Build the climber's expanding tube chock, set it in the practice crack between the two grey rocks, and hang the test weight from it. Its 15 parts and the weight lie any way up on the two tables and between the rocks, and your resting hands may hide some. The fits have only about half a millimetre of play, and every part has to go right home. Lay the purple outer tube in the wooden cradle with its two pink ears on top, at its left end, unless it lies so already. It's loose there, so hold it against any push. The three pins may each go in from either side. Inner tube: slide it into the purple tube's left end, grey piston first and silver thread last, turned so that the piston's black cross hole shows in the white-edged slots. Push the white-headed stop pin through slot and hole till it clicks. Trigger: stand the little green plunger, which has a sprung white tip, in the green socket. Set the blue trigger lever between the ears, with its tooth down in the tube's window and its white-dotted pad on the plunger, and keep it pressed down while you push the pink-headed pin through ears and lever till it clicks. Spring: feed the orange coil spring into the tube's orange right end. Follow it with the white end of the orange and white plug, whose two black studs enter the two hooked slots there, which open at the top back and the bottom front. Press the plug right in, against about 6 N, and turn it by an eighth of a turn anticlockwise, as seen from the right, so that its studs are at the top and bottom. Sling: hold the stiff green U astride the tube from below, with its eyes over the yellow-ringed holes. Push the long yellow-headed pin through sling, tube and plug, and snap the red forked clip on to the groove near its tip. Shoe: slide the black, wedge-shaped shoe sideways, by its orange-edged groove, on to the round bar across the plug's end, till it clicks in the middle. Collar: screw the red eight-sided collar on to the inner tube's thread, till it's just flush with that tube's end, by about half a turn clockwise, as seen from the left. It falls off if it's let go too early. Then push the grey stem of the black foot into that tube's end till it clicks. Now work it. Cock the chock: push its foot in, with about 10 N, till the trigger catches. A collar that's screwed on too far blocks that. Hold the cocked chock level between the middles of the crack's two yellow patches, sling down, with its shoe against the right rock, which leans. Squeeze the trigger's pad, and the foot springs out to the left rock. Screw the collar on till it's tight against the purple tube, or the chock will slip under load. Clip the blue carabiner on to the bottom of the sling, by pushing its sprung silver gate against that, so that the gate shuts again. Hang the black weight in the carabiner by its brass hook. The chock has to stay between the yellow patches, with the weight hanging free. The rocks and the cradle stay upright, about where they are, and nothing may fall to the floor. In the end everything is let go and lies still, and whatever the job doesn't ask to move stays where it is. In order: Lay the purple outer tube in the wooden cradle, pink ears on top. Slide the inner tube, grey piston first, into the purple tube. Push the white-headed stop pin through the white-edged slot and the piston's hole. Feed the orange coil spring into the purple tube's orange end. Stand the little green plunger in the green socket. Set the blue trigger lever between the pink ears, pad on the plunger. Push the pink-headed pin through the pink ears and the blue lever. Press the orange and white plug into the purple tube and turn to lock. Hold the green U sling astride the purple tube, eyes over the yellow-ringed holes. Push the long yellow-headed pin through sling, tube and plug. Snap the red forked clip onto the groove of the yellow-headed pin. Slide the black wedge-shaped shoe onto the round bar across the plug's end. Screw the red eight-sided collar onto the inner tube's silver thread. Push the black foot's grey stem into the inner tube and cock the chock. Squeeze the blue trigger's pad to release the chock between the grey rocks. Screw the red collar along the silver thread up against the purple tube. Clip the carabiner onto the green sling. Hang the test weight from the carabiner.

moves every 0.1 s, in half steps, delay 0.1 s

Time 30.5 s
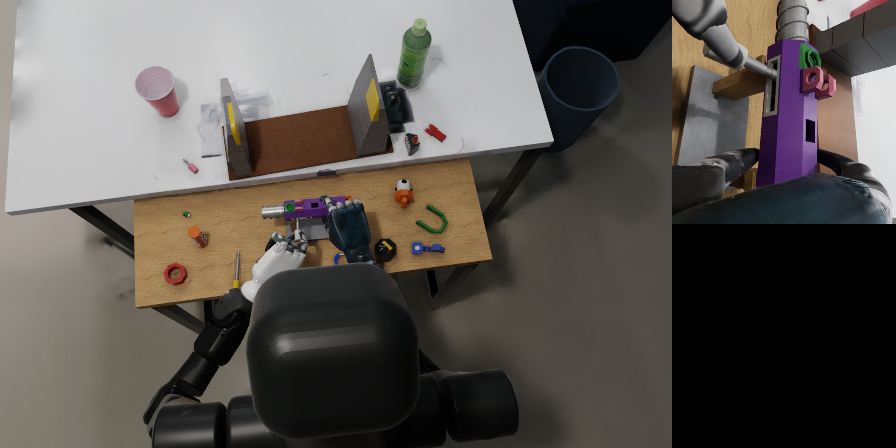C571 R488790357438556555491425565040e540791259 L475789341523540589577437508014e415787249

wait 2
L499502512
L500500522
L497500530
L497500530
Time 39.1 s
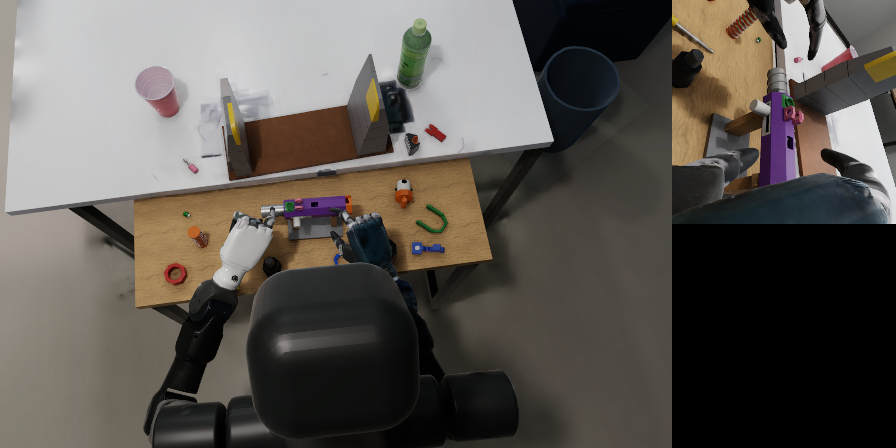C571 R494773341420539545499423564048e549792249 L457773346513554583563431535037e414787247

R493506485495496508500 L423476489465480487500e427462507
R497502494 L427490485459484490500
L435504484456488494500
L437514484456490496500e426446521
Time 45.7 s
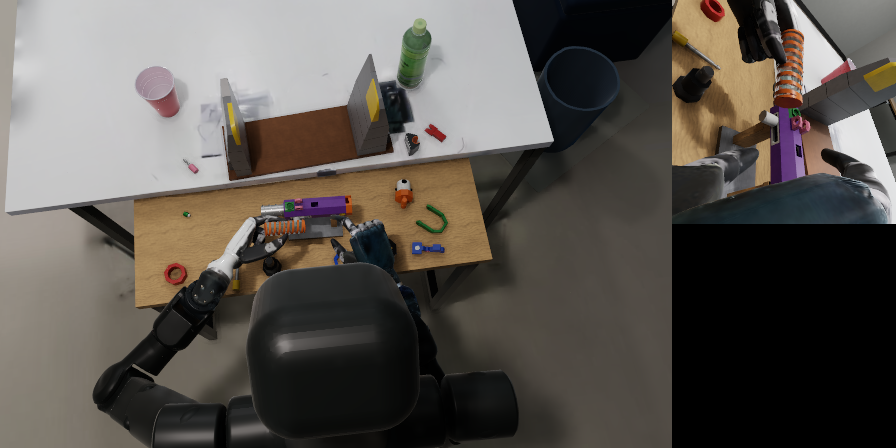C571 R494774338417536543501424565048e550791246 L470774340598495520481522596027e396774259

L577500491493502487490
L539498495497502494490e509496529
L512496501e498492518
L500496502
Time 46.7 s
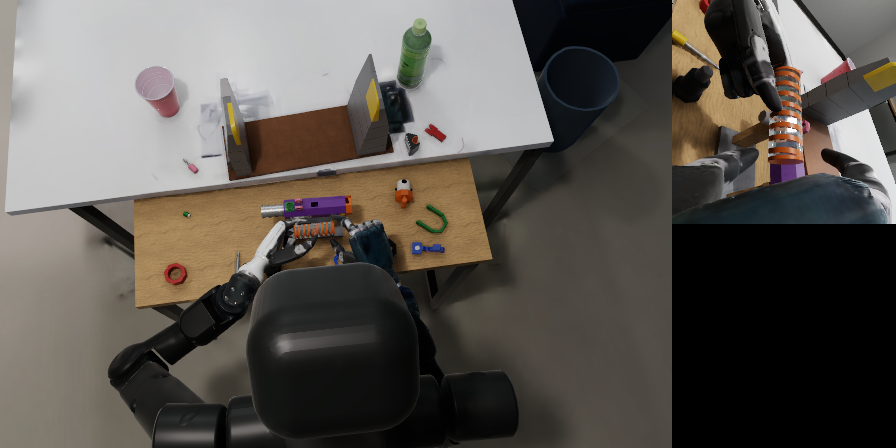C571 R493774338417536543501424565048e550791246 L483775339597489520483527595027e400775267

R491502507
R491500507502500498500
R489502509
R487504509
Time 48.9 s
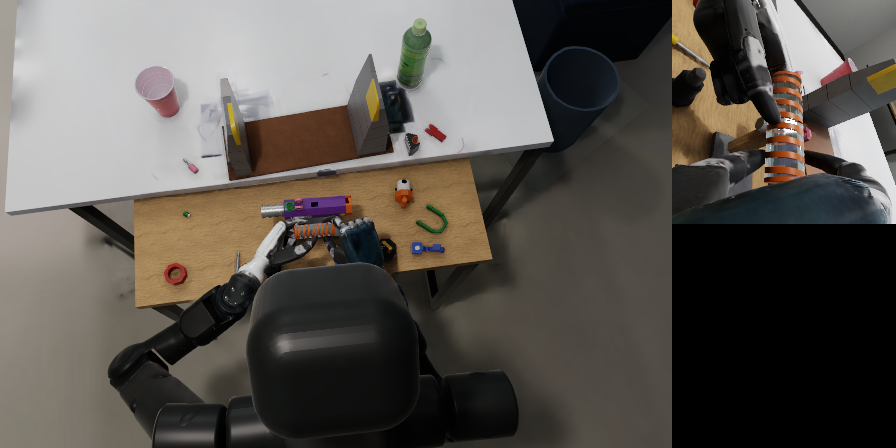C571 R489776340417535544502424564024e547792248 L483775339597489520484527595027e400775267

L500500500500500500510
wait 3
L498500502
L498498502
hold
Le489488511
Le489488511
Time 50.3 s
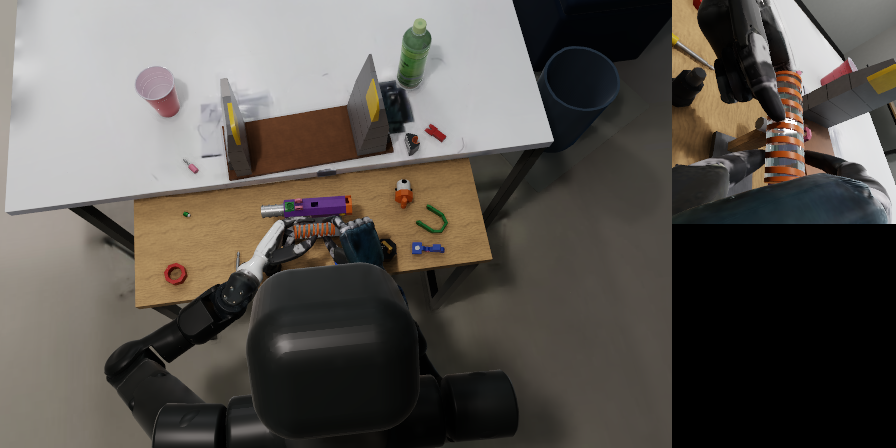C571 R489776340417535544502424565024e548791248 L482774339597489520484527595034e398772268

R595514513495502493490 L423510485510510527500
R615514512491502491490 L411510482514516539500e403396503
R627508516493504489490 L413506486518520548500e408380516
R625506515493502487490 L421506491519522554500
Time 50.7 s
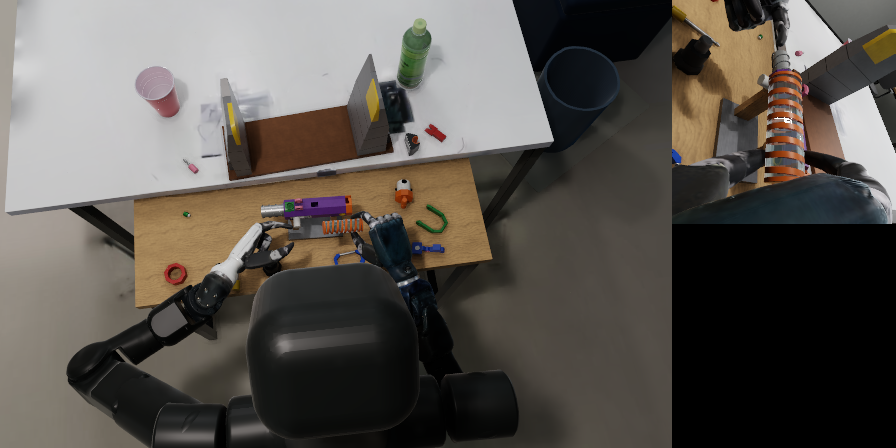C571 R507777343418538543502427568024e560790249 L468776336599506511488517598034e385761266

R616516533489502483490 L428508495517520554500
R606524550488504481490 L430516496515520556500
R548540567489504485490 L430520498513520555500e467410515
R495552576491504487490 L430520500513518555500e474416516
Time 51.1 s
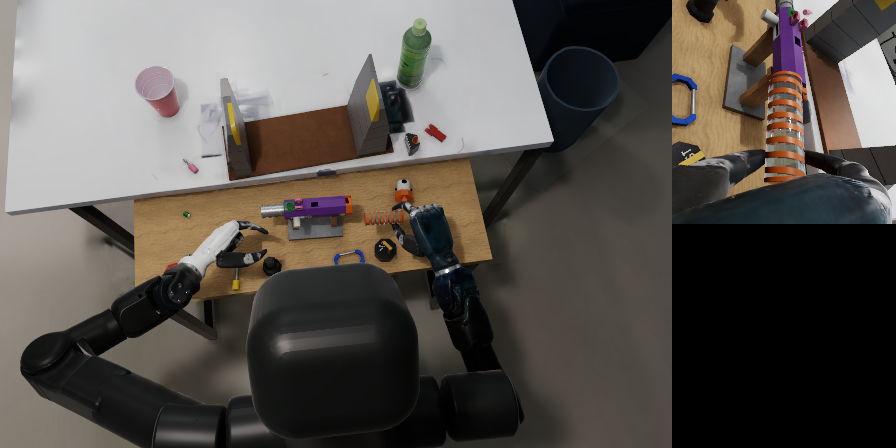C571 R527782350423548542499433574024e573787253 L456779334591542499500503600034e375743269

R457540558495502493490 L429522504513518555500
R444520537498500498490 L431524506511516553500
R462504519 L431528510509514553500
R481498508 L431530512507512553500
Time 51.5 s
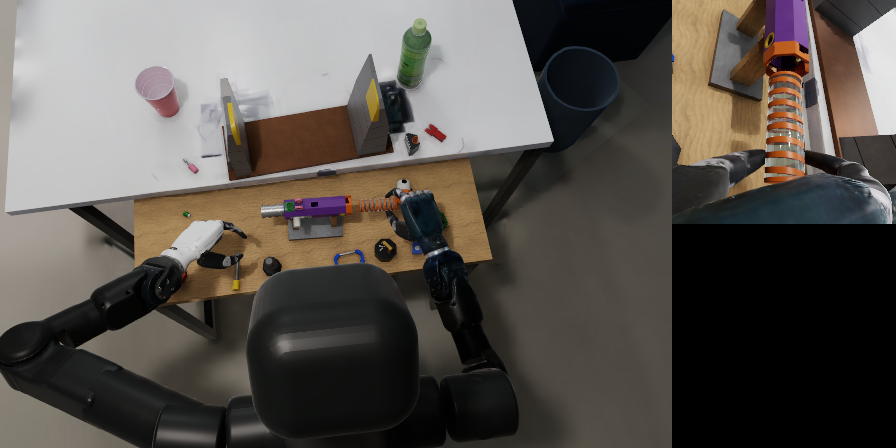C571 R522790360427555541496437577024e570788262 L443784334568573493513497599034e371730271

R496498504 L432532518507510551500
L432532520507510551500
L436534524507510551500
L441534527505510551500
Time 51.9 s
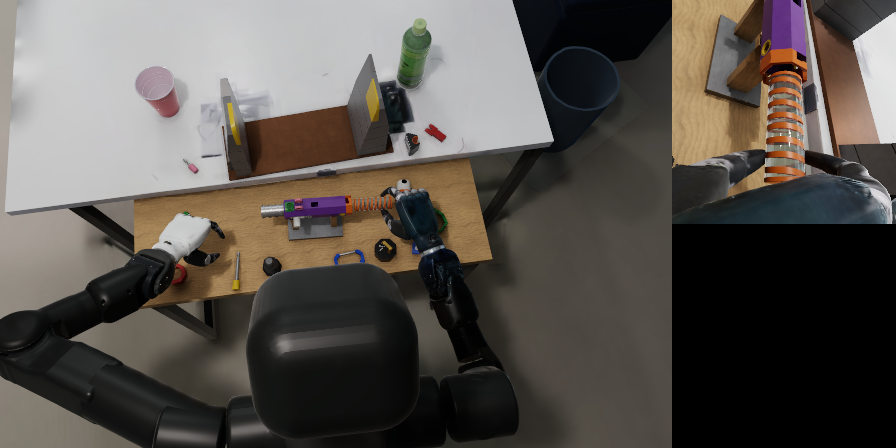C571 R521790360426554540496437577024e569788263 L429791337535593493523498597034e371725274

L445536527506506549500
L447538527506504547500
L449540526504506547500
L453536532506508549500
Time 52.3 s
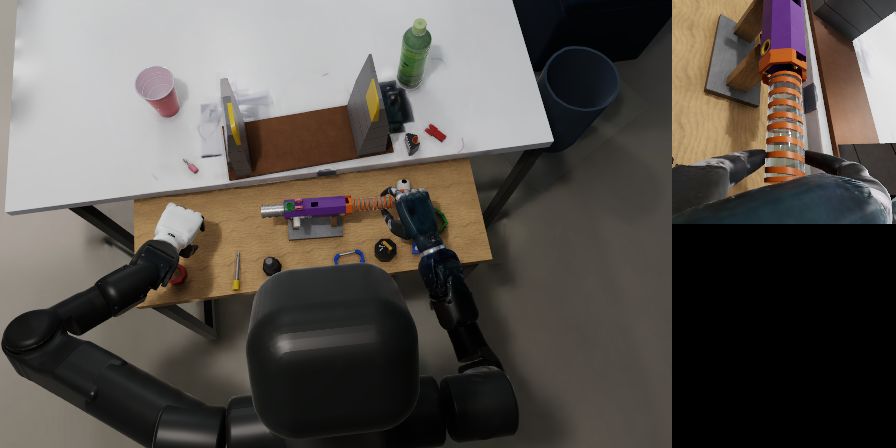C571 R521790360427554541496436577024e569788263 L417798343498600498528502596034e374732276

L460532539507508553500e531534535
L468530541507508553500
L484530541507512553500
L488526543509514555500
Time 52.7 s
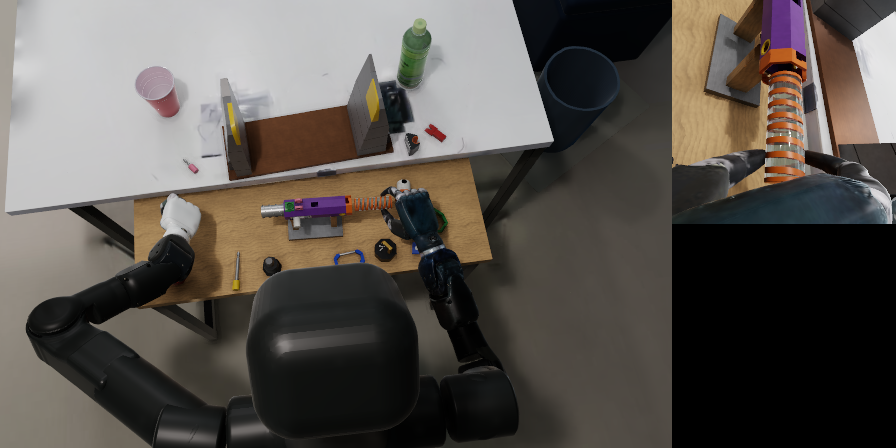C571 R521790360427554541496436577024e569788263 L408803351460592506531508595034e380738283

L501520550511514553500e553556535
L507522551513514551500e558566525
L511534533509510535500
L507540517502508524500
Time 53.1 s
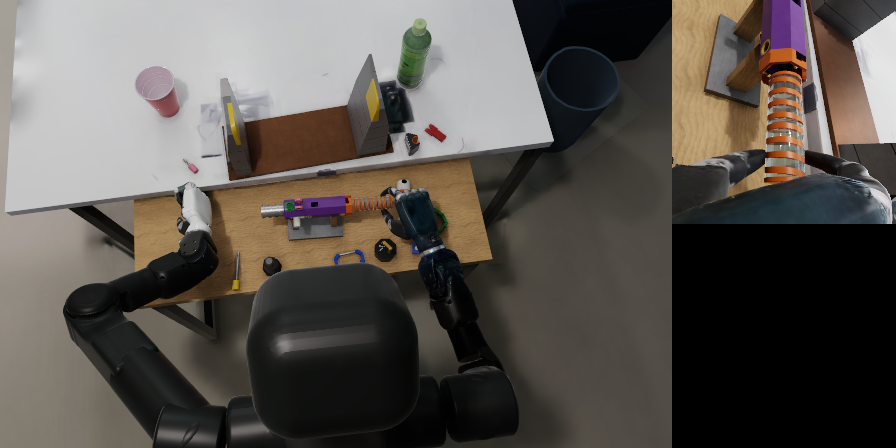C571 R521790360427554541496436577024e569788263 L408806362431570520537510592034e389746290

L501524506499504514500
L500510500e507518491
Le499514488
L496506496
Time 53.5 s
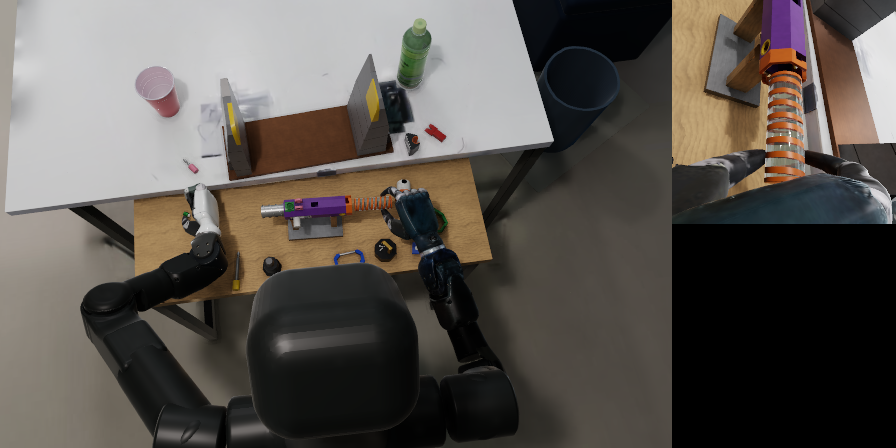C571 R521790360427554541496436577024e569788263 L408810363426563522539513591034e393751291

L496504498
hold
hold
hold
R496502498500500498490 L496512502500502500487
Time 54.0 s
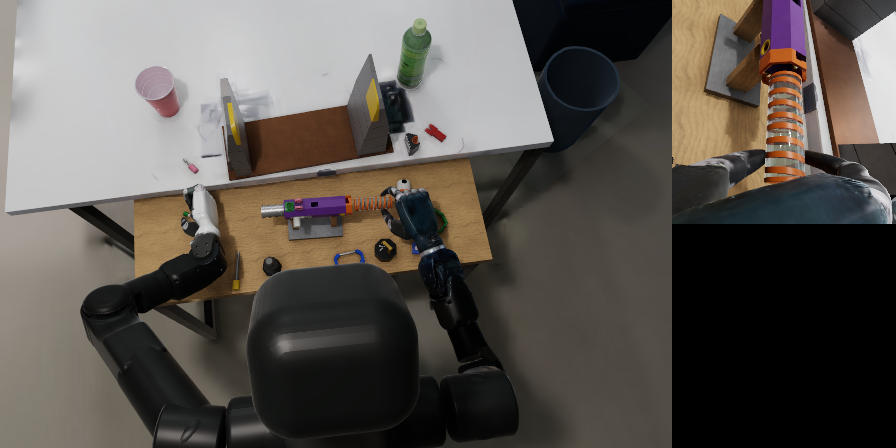C571 R521790360427554541496436577024e569788263 L408810363426563521538513592034e393752290

R492504495498502496490 L492522503500502500487
R490502497 L490528499500500500495
R486498497 L494526499e508538475
R490498497 L496520500e509540471
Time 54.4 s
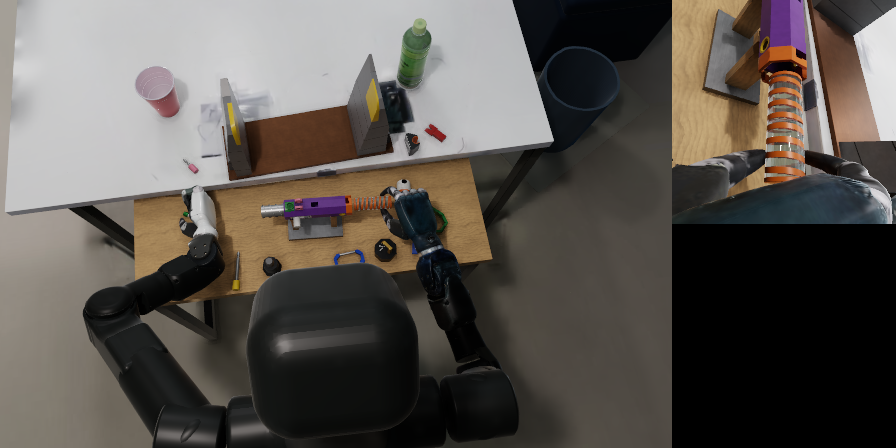C571 R520790360428556542496437577024e568788263 L406813364425563523539513591028e394753290

R490498497 L497518494
R488498497 L499512494
R486498497 L500504498
R486498499 L500504498e504520482
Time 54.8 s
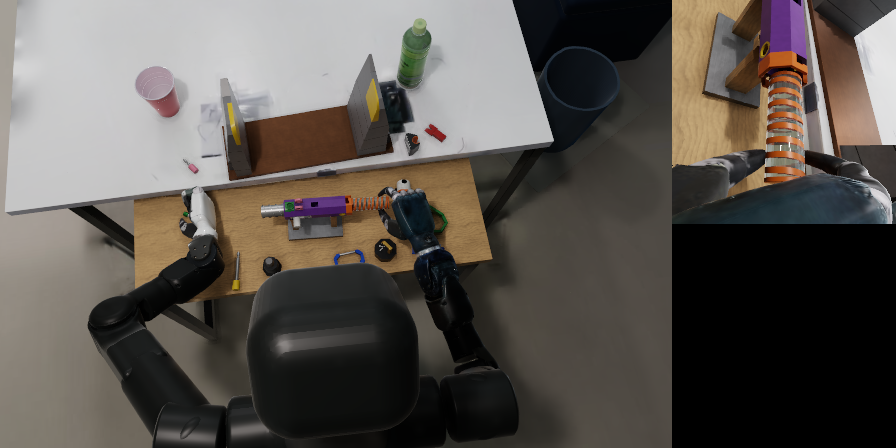C571 R519790360428556542496437577024e567788263 L406815364426563522538513591028e395758286

R484498499 L500504498e504524480
R484500497 L501508494
R488500497
R492500497
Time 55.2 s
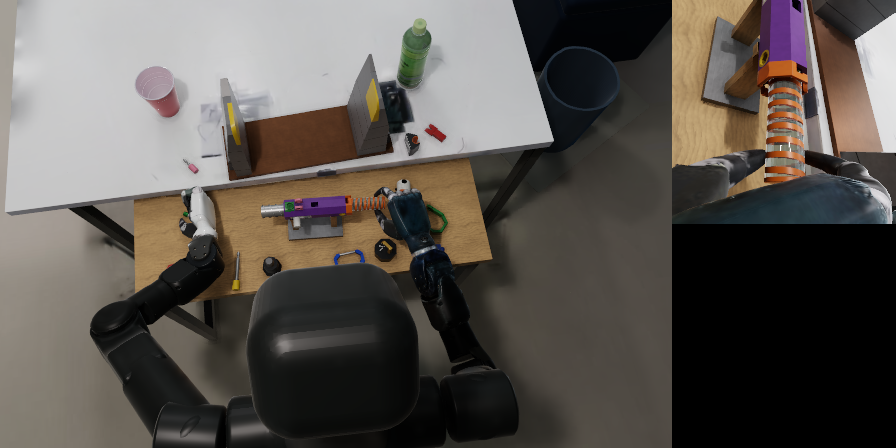C571 R517790360428556542496437577024e566789263 L405815364426563522538512592028e395760284

R496498500
hold
hold
hold
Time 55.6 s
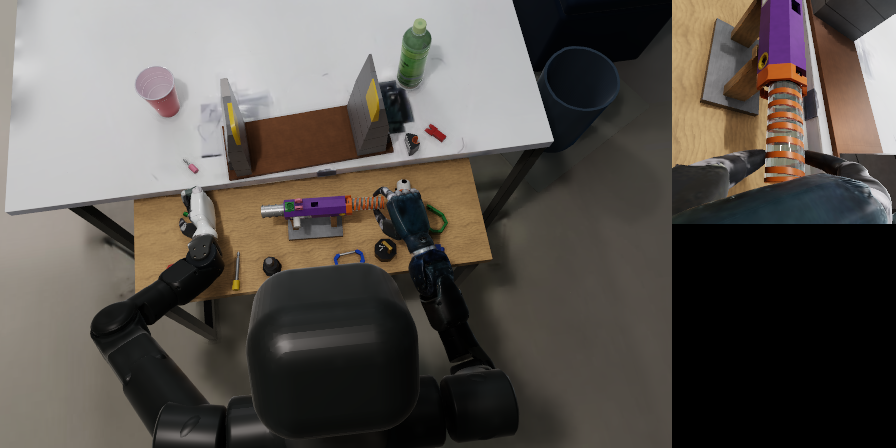C571 R516790360428556542496437577024e565789263 L405815364426563522538512592028e395760284

hold
hold
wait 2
R486500499 L500500500500500500474
R470500497 L500500500500500500474
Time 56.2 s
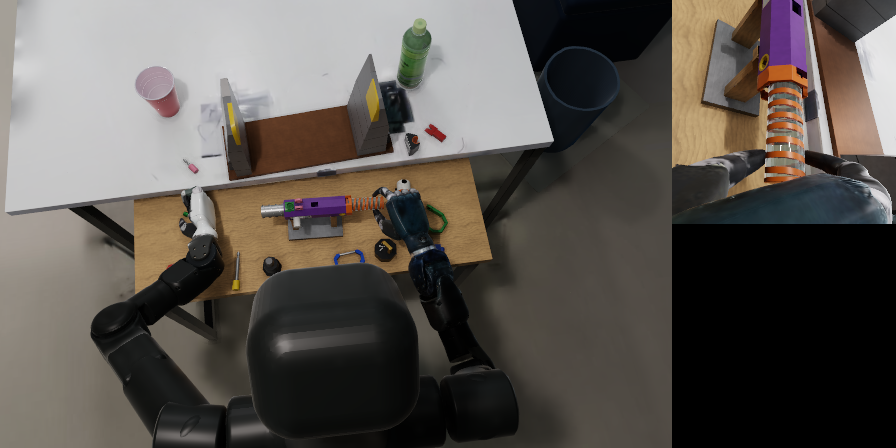C571 R516790360428556542496437578024e565789263 L405816364426563522538513592019e395760284

R474500496 L502498502502500500494
R476498498 L502496502502500500494
R478500500 L502498502500500500494
R476500500 Le505514488
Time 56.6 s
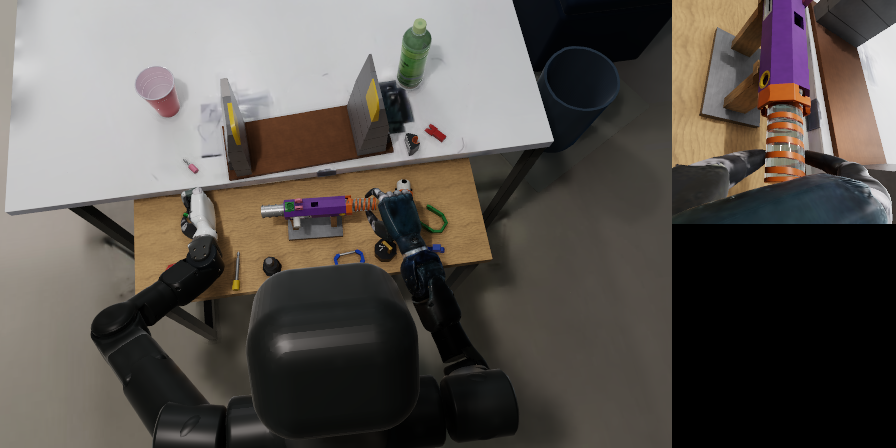C571 R512790360428556541495437578024e562789263 L405816363426563522538513591010e395761284

R484500499 Le505516486
R488502499
R488502501
R484500501
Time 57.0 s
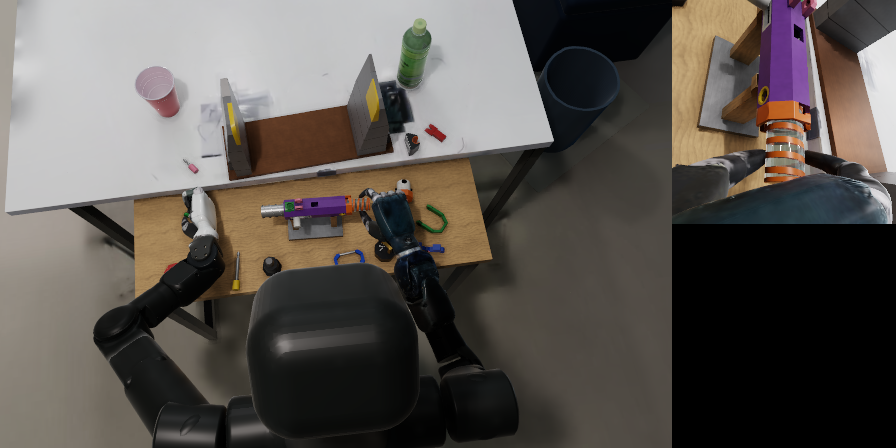C571 R508790359428556541495437577024e560790263 L406816364426563522538513591010e396762283

R484500501
R484500499
R488500499
R496500500
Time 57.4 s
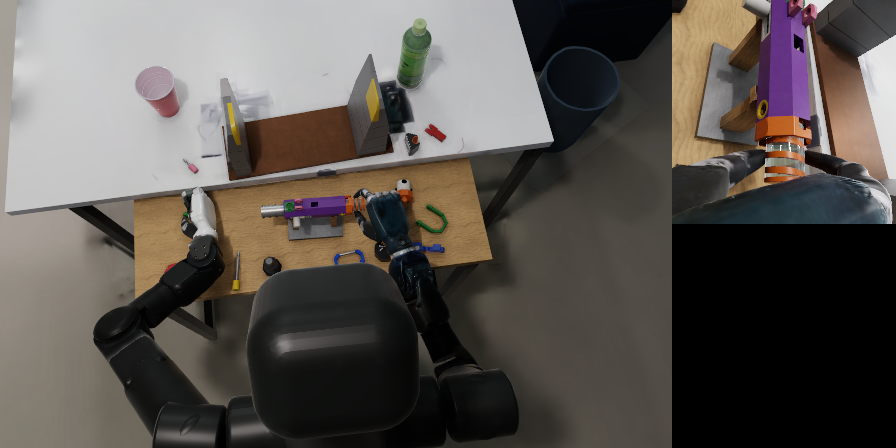C571 R505790359428556541496437577024e558790263 L405816364426563522538513591010e396763282

hold
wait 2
R502502502502500500521 L500472502500498498494
R500502502502500500521 L498444504500496496494
R525494494496502500512 L511422511502490480494
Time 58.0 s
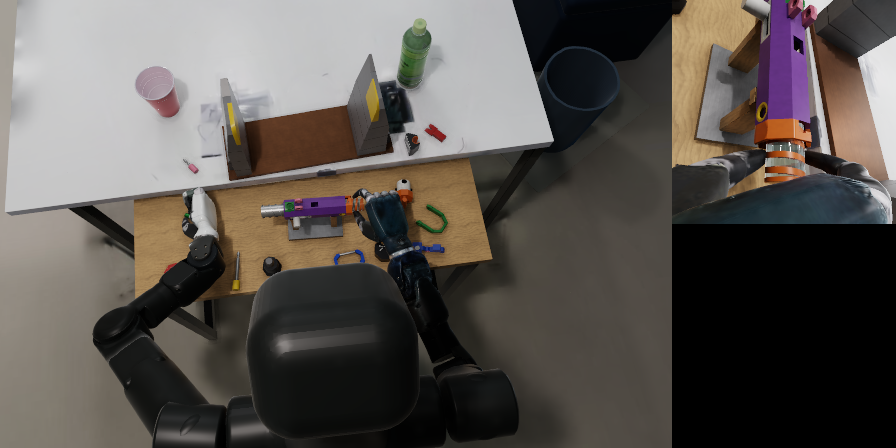C571 R505790359428556542496437577029e558790263 L406814363426564521538514591010e395762283

R547484486492504499505 L522414520501482464494
R580492479482506500500 L542416522502484458494
R599512473474506500500 L552420521500486456494
R603530469470508497500 L561430514498490456494
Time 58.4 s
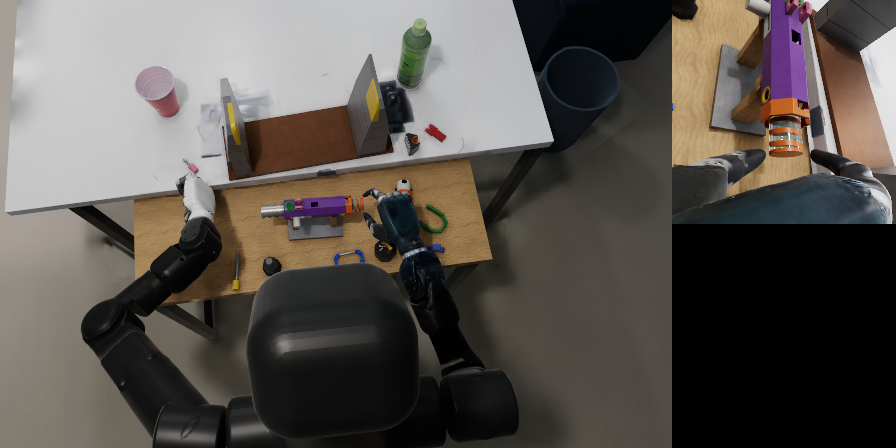C571 R513788357427558537498444583034e562790261 L412801365443581512531508595010e393757285

R601540469468508497500e543492466 L567432512498492456494
R595544466466506499500e537492467 L572440505496494455494
R592542464468506501500 L576444503494498455494
R592540462468506499500 L579450497492500455494
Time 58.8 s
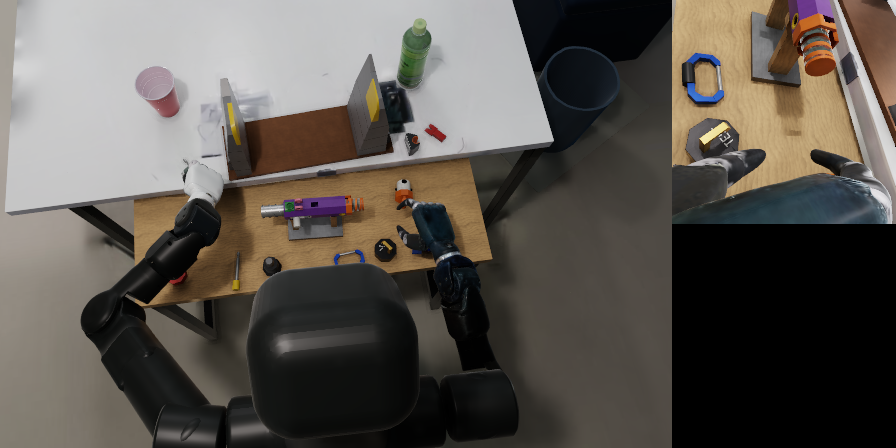C571 R532794351428565526502464593034e571788256 L425790365471595504527504596010e394754289

R598540463466508499500 L579452495492500455494
R594540462466508499500e540486482 L579458491490502455494e506486519
R590542464468506499500e532488483 L579464489490502457494e507486517
R563540472476504502500 L575466491492502459494
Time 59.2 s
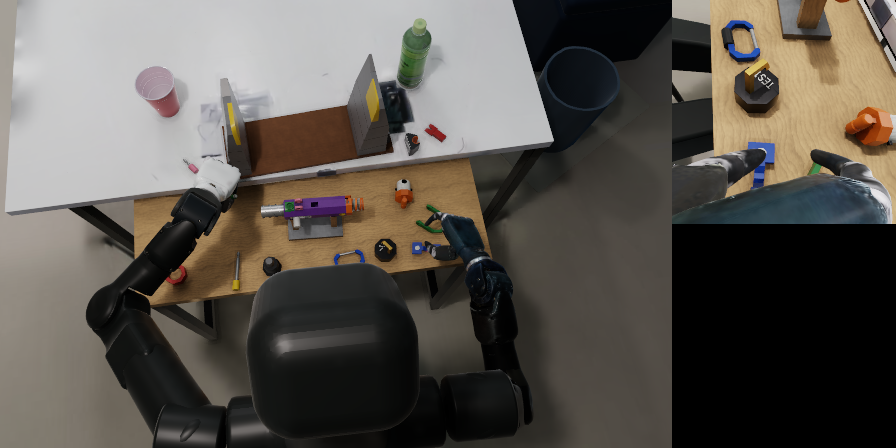C571 R548801344428568514506487599034e579785253 L441782363503600495529503596010e397753292

R542538478482504500500 L577474489490504457494
R521524486490502499500 L579478487488504453494
R511510493 L578484485486502453494
R504504496e484508499 L572492484484500452494e520526496
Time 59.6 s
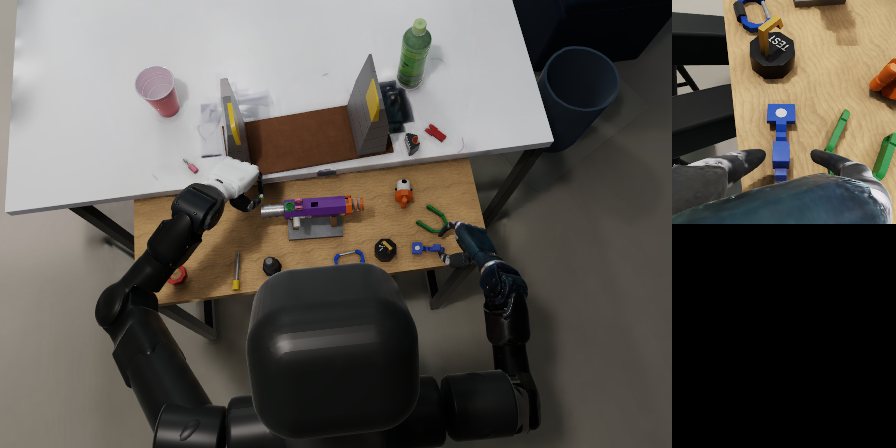C571 R555807341428569508508497600035e581784252 L457777360533594488533501595010e400755293

R502502498e480510500 L570496486484500452494e521530492
R498502500 L545512490489498467494
L531526493492498477494
L515522493495500488494
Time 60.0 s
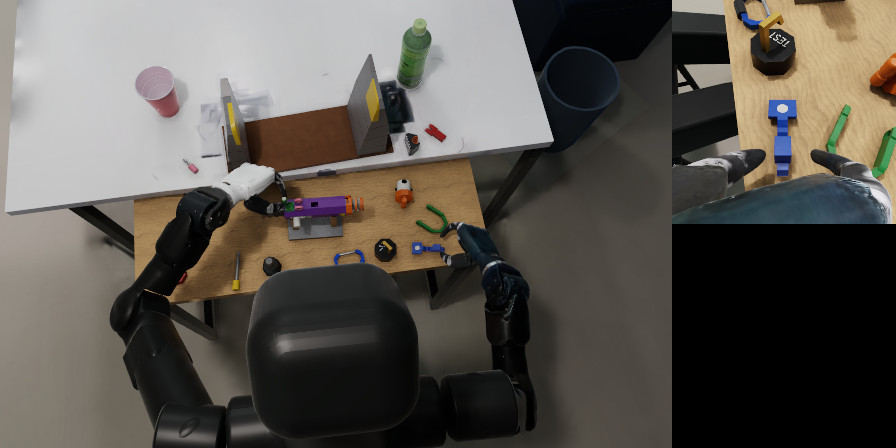C571 R556807340429569508509497600035e580785251 L468777358558579481533499594010e404761292

L504510498
hold
L500496502
hold
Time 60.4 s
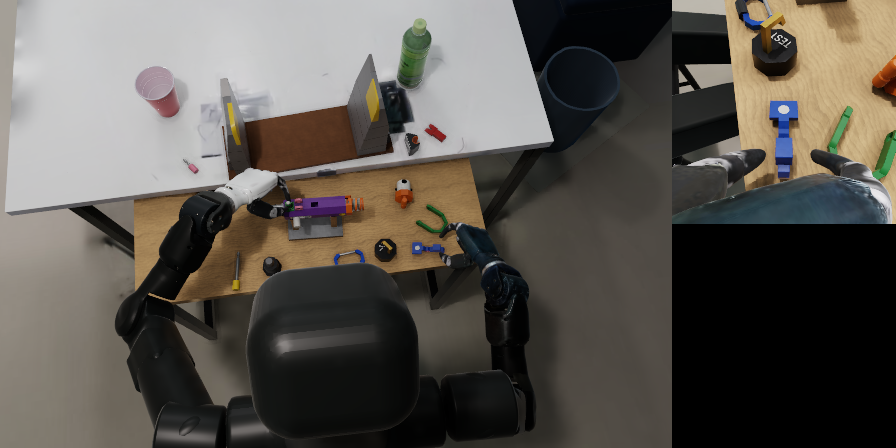C571 R555807340428569508508498600035e580785251 L470779357560577479533500594010e405763290

hold
hold
L500504502
L502510502
L502512502500500502494
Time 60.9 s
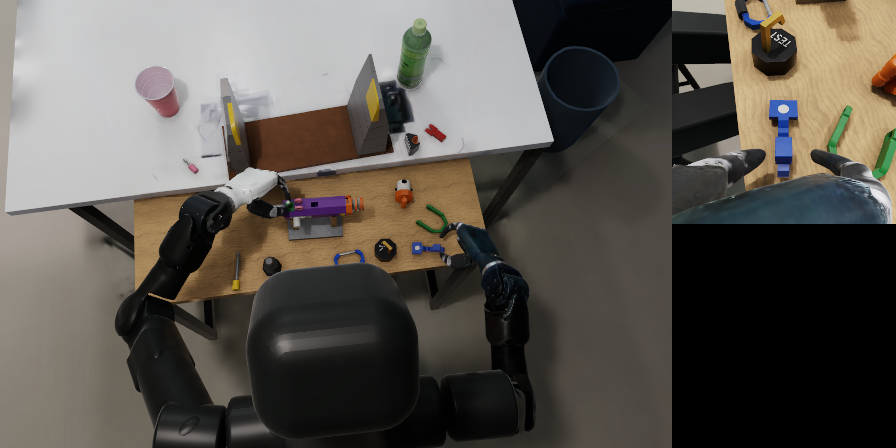C571 R556807340429570508508497600035e580785251 L470779357561577479533500594010e405763290

L504508498
L502504498
L500504498
L500504498
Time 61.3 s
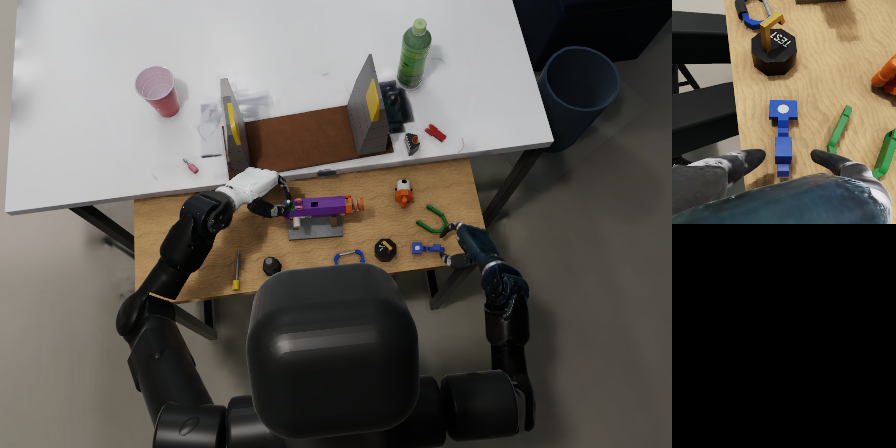C571 R556807340429570508508497600035e580785251 L470780358561577480533499595010e406764290

L500504498
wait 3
L500504500
L500510500
L500510500
L500510498
L500508500
L500506500
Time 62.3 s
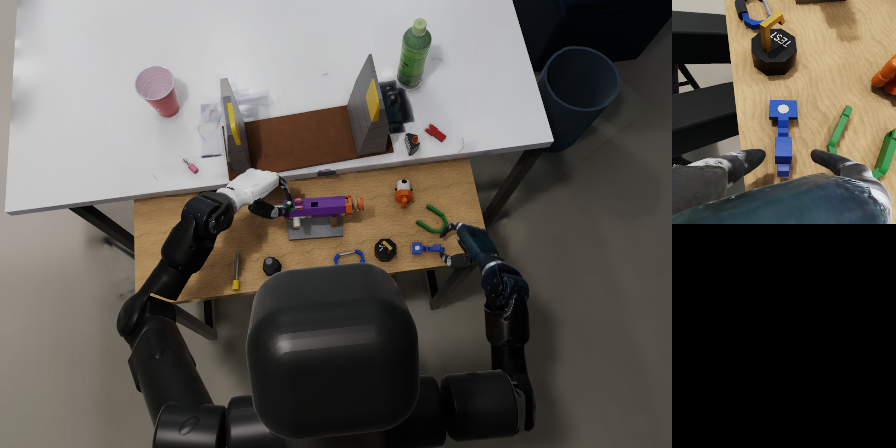C571 R556807340429570508508497600035e580785251 L470781358560577480533500594010e406764290

L500506500
L500506500
L500506500
L498504500
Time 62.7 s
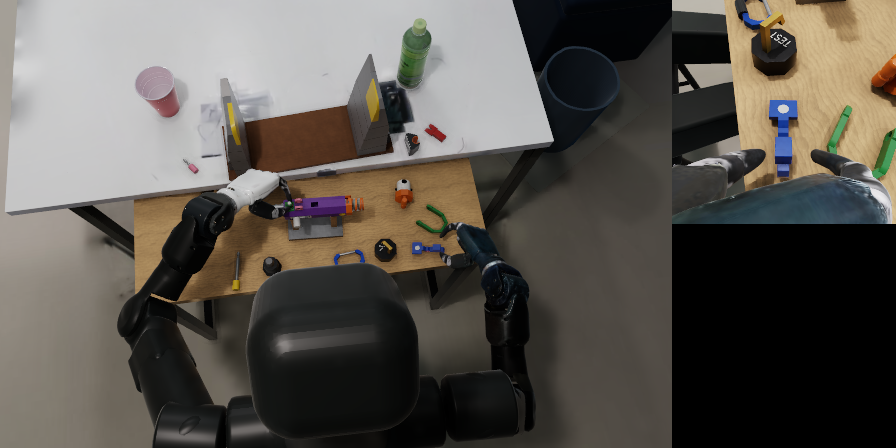C571 R556807340429570508508497600035e580785251 L470782358560577480533499595010e406764290

L498504500
L500504500
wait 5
L500502498498500500515
L500502498498500500515
L500502500498500500507
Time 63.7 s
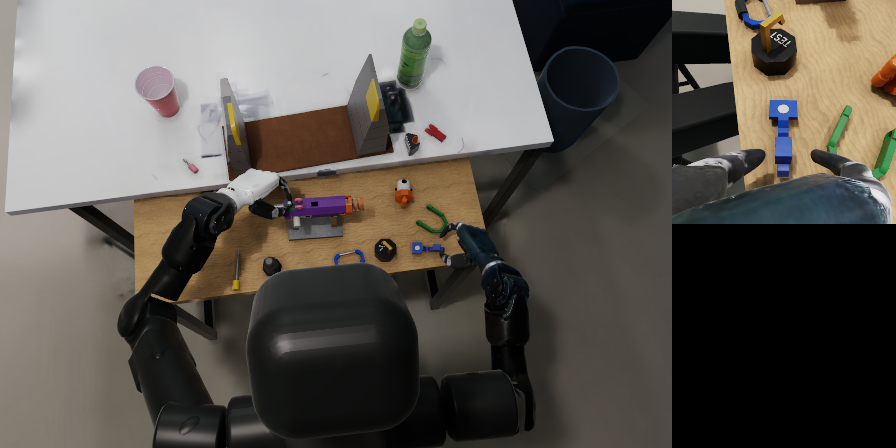C571 R556807340429570508508497600035e580785251 L470782358560577480533499595012e406765290

hold
hold
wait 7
L484474505502500502510
L467448509502500502510
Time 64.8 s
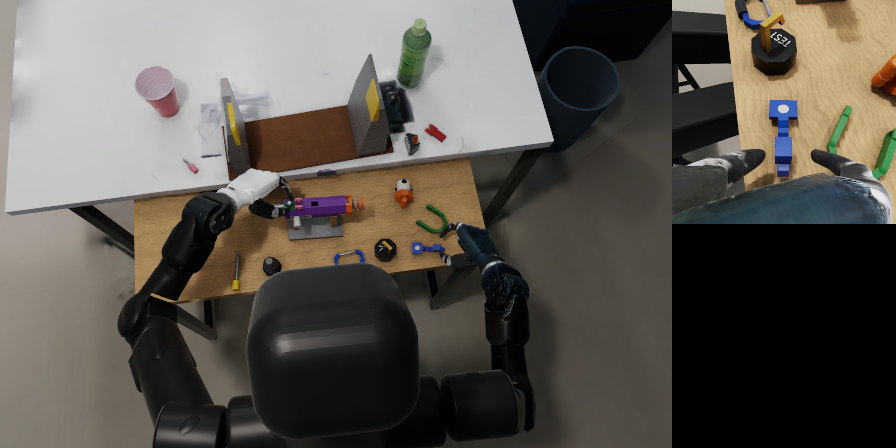C571 R556807340429570508508497600035e580785251 L470782358560577479533500594016e405764290

L428446516513504513507
L400454523526506524500
L386472520525508530500
L388480516525510532500
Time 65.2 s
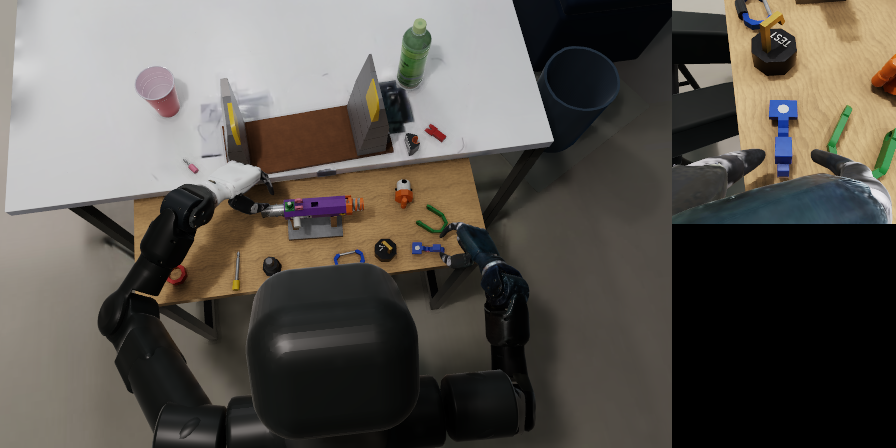C571 R556807340429570508508497600035e580785251 L457777359550585482538498593022e398757290

L390484520525510532500
L392486520523510534500e443442483
L395492525523510536500e449438487
L397494527523510538500
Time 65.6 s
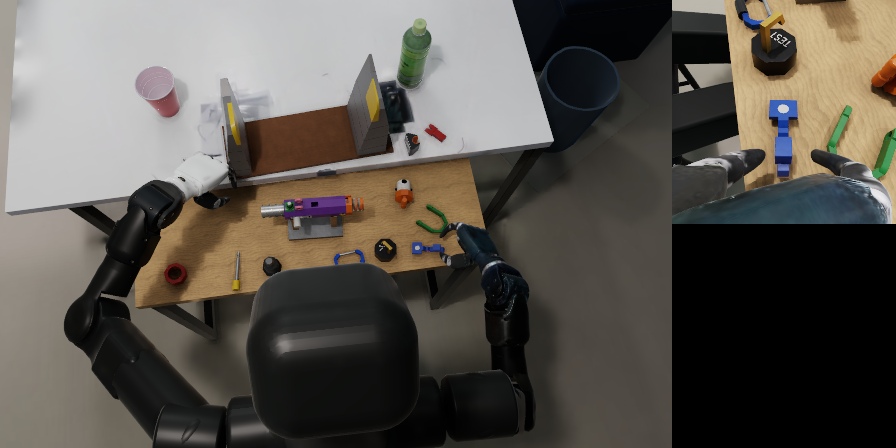C571 R556807340429570508508497600035e580785251 L437776363527596493546493588022e388748287

L405502530520512540500
L415508534520514540500
L430518542520516540500e489456513
L442526547518516540500e496458522
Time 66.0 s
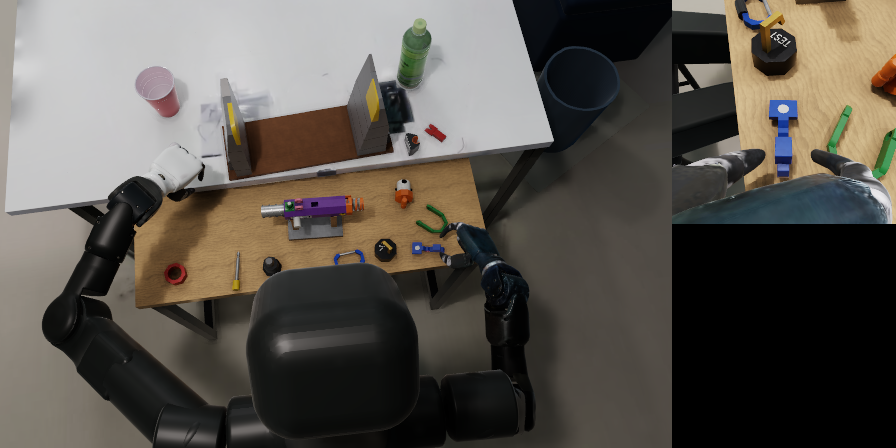C571 R556807340429570508508497600035e580785251 L418780369498600506556496583022e384741286

L457530554518518544500
L474532562518520542500
L508536563517526538500
L524540562517528536500e547492554
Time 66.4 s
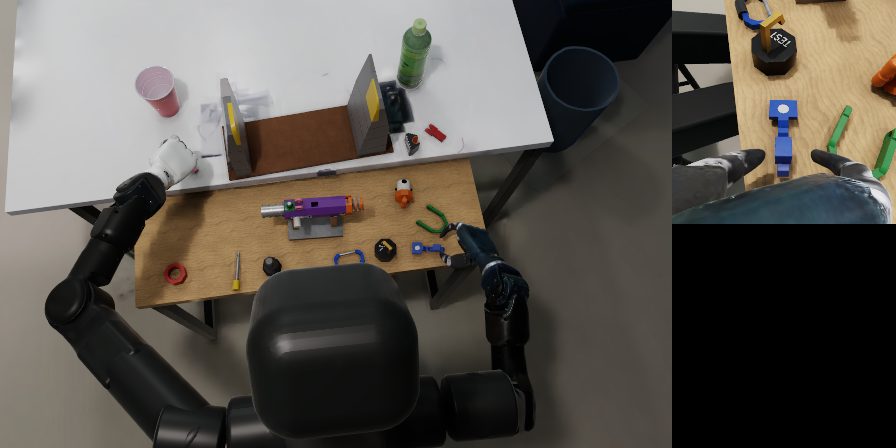C571 R556807340429570508508497600035e580785251 L409789379469593521566505575022e386738292

L524536548512520521500e538490544
L511534531507512513500
L505516516504504504500
L503502506
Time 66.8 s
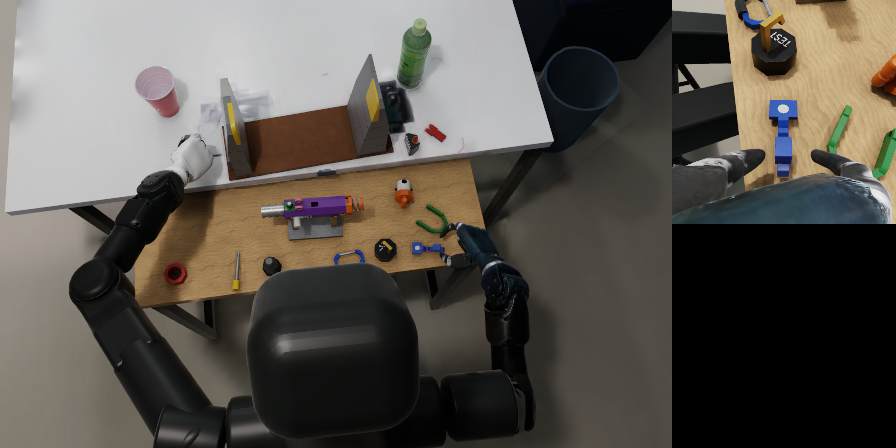C571 R556807340429570508508497600035e580785251 L412798387459586531573511567022e394738299

L506492505
L506492503
L506490503
L506492503
L504494502
L504494502
L504496502
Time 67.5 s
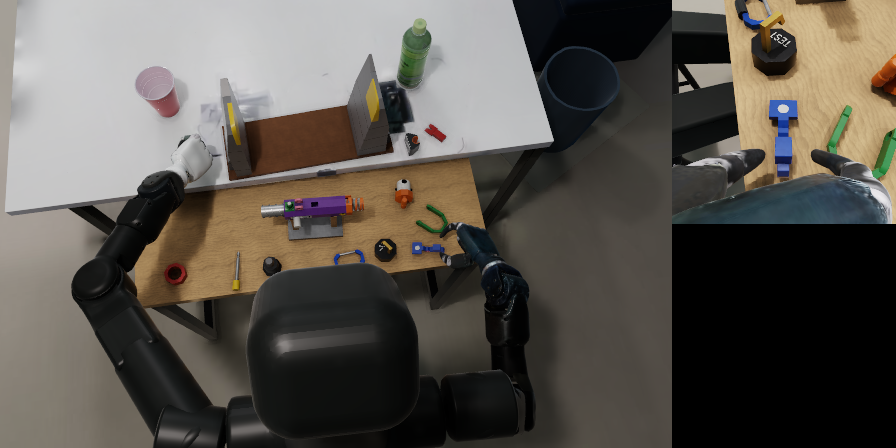C571 R556807340429570508508497600035e580785251 L411798387458586530573512567022e394739300

L502496502
hold
hold
hold
R494508499500500500490 L500510500
